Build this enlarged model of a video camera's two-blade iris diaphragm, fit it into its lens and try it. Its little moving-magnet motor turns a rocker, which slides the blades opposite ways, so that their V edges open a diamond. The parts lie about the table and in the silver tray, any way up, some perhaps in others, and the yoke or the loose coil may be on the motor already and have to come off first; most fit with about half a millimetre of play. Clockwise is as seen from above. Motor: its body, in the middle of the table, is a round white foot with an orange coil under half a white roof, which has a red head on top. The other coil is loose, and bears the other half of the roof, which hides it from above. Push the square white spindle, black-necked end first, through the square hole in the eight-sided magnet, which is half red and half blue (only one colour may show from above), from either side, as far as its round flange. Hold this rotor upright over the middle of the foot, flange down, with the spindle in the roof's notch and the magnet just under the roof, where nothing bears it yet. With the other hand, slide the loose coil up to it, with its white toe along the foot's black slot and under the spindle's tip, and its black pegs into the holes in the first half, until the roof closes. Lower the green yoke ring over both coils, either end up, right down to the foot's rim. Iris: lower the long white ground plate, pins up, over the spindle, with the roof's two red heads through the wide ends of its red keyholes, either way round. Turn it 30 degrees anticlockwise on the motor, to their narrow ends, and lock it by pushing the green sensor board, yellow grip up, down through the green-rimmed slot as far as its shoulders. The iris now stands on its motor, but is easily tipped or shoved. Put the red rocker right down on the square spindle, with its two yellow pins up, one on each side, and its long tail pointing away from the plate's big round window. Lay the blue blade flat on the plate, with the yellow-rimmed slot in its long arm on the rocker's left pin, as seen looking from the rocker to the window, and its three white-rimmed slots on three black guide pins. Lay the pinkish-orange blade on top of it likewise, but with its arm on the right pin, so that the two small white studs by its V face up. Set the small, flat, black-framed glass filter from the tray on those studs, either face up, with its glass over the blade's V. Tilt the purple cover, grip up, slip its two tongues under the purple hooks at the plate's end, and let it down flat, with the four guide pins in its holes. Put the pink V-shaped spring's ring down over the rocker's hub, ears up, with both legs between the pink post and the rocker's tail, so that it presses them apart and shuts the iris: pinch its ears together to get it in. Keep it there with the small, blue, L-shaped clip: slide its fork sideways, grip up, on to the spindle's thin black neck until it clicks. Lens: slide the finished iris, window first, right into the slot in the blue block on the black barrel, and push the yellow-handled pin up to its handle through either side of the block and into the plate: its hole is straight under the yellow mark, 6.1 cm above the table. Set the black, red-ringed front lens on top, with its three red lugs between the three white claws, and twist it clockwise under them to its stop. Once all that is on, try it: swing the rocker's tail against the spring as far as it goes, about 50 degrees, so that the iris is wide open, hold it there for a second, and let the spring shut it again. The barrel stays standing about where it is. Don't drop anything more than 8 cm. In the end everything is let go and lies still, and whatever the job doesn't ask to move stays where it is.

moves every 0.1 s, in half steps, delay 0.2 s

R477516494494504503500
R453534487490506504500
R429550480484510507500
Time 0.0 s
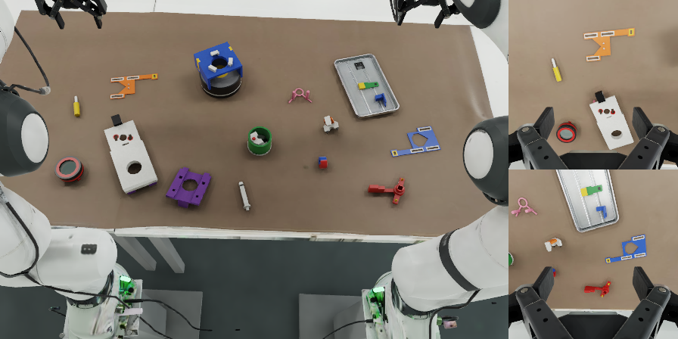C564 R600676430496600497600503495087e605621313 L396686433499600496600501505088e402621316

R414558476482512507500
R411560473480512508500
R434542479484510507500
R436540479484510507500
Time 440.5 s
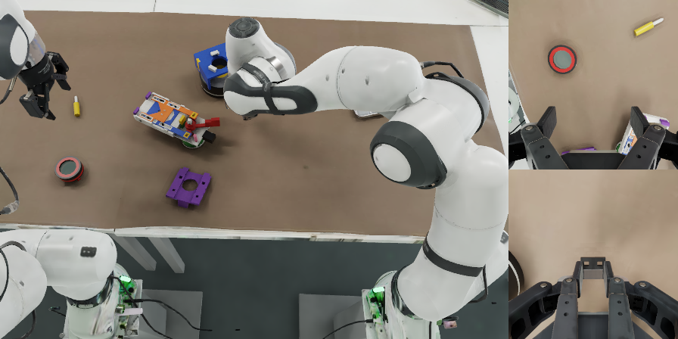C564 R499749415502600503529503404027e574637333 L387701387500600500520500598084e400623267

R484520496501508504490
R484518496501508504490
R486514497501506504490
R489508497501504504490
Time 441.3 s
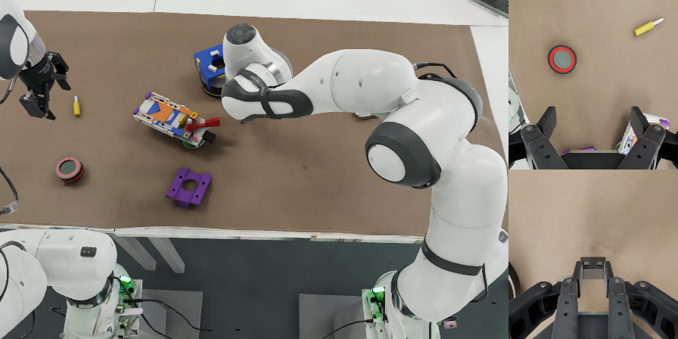C564 R497752414501600504524503403027e573638333 L387701387500600500520500598084e400623267

R492502497
R496502496
R499502496
R500502494
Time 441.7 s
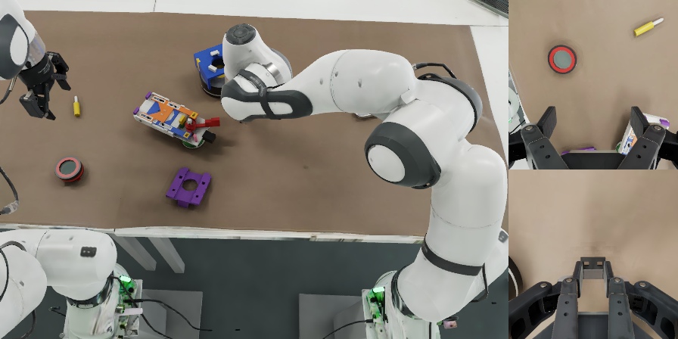C564 R496752415501600505524504403027e573638333 L387701387500600500520500598084e400623267

R501502496
hold
hold
hold
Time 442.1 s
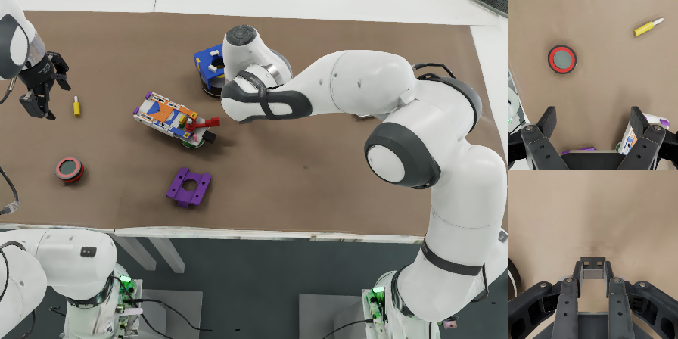C564 R496753414500600504523504403027e572638333 L387701387500600500520500598084e400623267

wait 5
R501506499
R501512499497498500490
R501516499
R500518500
R500522503496498499490
R499522504
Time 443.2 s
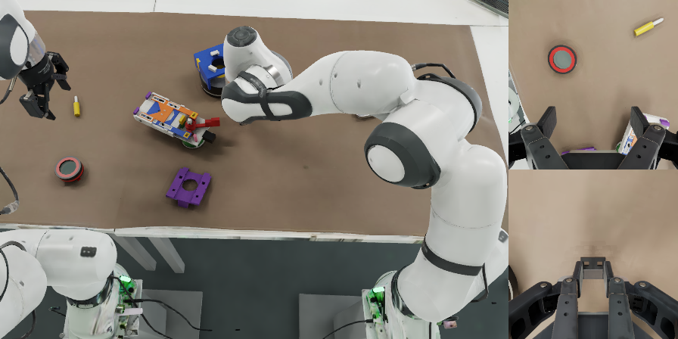C564 R496754413500600504523503403027e572638333 L387701386500600500520500598084e400623267

R497524506
R496522507
R494518508
R493512510
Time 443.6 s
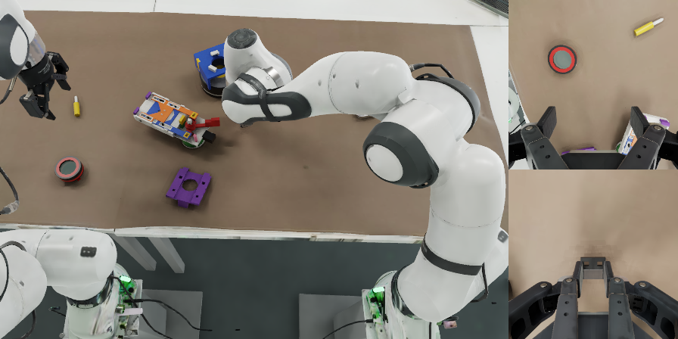C564 R497756413501600502523502403027e572639334 L387701386500600500520500598084e400623267

R493510510
R493506510
R493506510
R493506510
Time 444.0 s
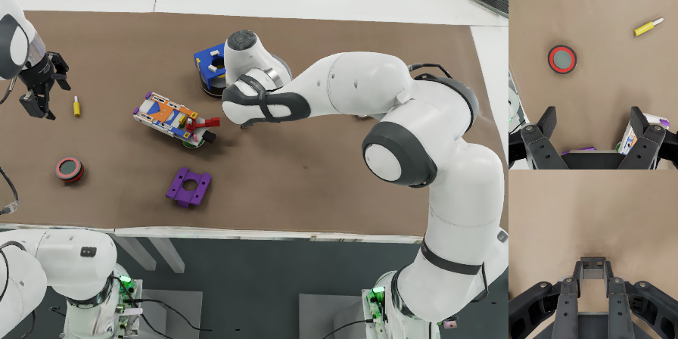C564 R497757413501600502523502403027e572639334 L387701386500600500520500598084e400623267

R493506510
R493506510
R493504507
R496502504
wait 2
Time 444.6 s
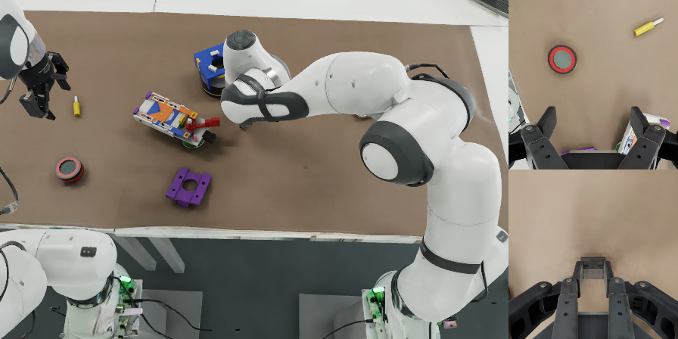C564 R496758414500600502524502403027e571640335 L387701386500600500520500598084e400623267

R503496497
R504496496
R504496496
R504496496
R504496496
R504496496
R504496496
R503496497
R499494499
R499494499
R499494499
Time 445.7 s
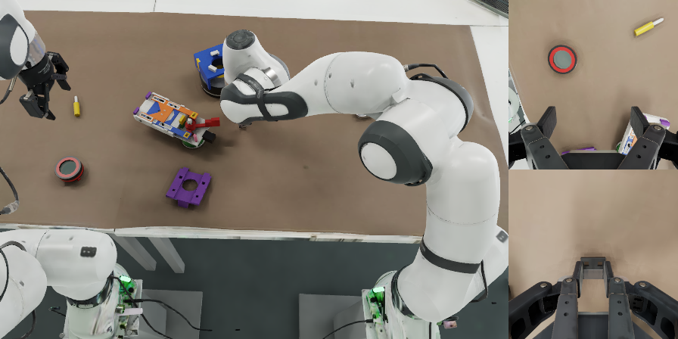C564 R496758414500600502524502403027e571641336 L387701386500600500520500598084e400623267

R499496499
hold
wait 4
R499498499500500500514
R499500499500500500510
